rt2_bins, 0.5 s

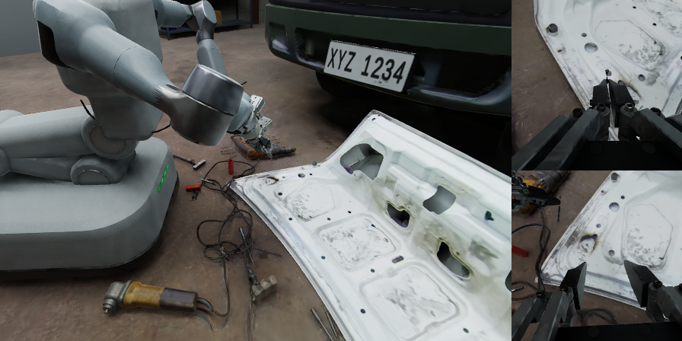R 421 49 268, 35 42 -84, 77 -64 0, 45. L 449 227 186, 67 -31 -67, -32 -94 11, 4. Camera 338 -831 829, 4 81 -58, 100 -5 0

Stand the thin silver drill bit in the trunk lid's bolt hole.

0 128 128 128 128 128 128 144 161 96 129 124 79 109 255
